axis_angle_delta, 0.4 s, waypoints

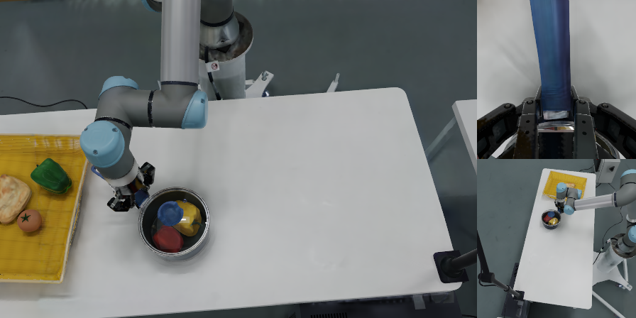R 641 123 71, 0 0 -100, -98 18 0, 35. Camera 841 521 1020, -39 -21 -90, -44 90 -2

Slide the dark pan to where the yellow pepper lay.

position: -1.6 1.1 0.5; rotation: -0.46 0.89 0.00 0.4; gripper: 0.0
